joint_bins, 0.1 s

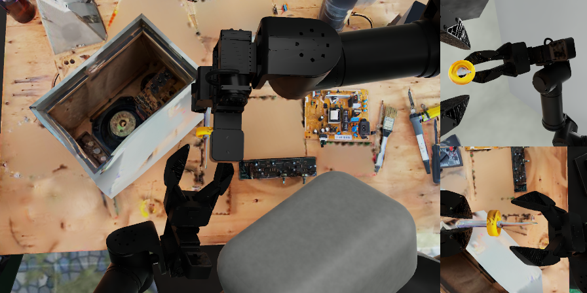R joints -71 -33 80 -115 20 10 86, 383 1 288, 6 16 -99, 36 92 17, 12. L joints -9 29 -58 -67 -44 -56 68, 317 29 279, 62 -53 58, -33 -84 -43, 70. Camera 154 64 1204, 17 -6 -98, -35 -94 0

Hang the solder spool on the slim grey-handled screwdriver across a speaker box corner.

127 130 127 134 127 124 128 0 139 132 135 119 123 128 128 193
